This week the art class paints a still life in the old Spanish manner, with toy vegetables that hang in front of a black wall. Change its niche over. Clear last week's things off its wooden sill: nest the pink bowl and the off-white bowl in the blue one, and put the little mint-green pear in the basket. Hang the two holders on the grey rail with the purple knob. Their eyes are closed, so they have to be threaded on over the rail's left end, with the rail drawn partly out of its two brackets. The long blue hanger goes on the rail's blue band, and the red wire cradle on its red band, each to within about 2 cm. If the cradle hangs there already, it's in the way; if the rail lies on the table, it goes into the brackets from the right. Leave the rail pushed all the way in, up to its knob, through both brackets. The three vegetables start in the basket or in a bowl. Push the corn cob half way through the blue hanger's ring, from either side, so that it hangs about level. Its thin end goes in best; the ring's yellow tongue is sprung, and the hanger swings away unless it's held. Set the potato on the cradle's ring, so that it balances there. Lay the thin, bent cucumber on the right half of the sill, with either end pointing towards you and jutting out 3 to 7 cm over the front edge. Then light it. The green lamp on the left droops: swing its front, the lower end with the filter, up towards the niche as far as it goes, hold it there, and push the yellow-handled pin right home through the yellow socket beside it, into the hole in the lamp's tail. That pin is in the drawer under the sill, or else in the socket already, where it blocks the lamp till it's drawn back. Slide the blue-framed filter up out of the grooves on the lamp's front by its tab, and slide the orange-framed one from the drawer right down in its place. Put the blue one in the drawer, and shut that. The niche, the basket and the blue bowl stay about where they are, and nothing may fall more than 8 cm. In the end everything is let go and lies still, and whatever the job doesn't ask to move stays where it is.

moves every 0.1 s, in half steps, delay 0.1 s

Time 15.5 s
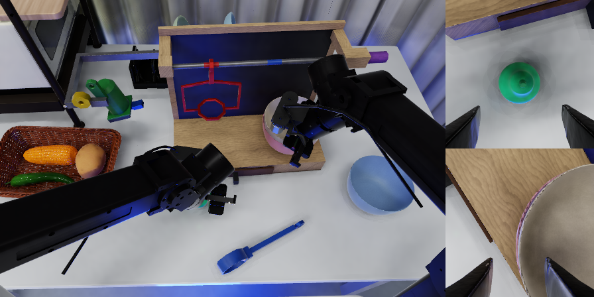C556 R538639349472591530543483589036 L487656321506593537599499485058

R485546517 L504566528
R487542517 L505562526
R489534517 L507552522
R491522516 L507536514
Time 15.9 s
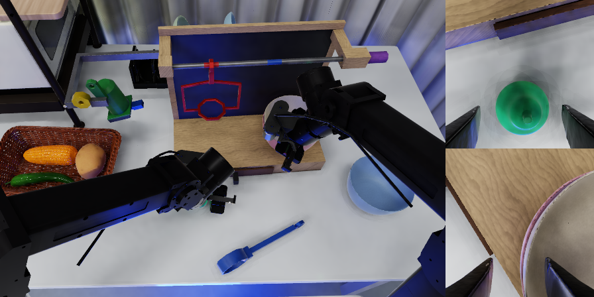C556 R536647351472591530543484589036 L487667326505593537599501486058

R493518512 L506528508
R498510508502502498464 L504516502498502498468
R502504506502502498464 L502508500498502498468
R502500504502502500478 L500504498498502500480
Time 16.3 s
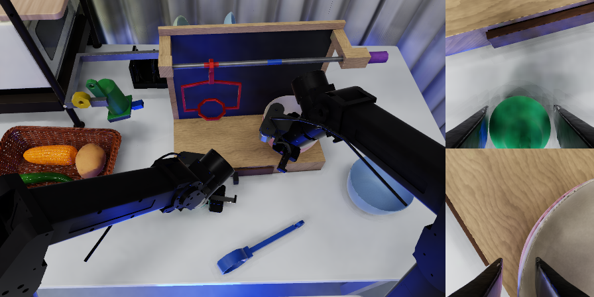C556 R535650352472591530543484589022 L488671328505592538599500486046

R500504498498500500492 L500504498498502500488
R498506496496500500493 L500504498498502498488
R498506496496500502493 L500504498498502498489
R498506494 L500504498
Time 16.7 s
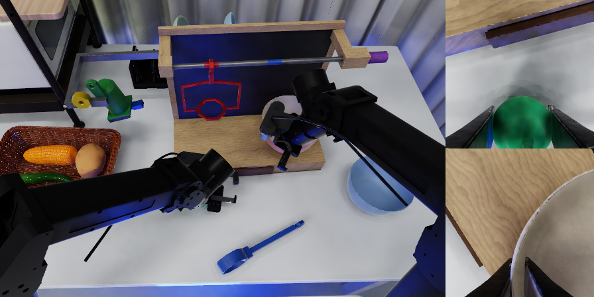C556 R535649353472591532543482588007 L488671328506592538599500485038

R498506494 L500504496
R498506494 L500504496
R498506494 L500488496
R498506494 L500472496
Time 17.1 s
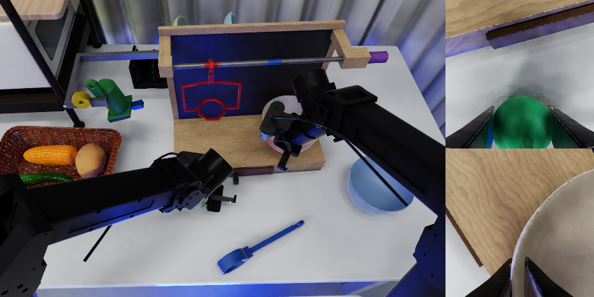C556 R535649353472591532543482588007 L488671328506592538599500485038

R498500494 L492450494
R498496494 L484436493500498500490
R498488492 L459448484498496502490
R499482488 L437466477496494502490
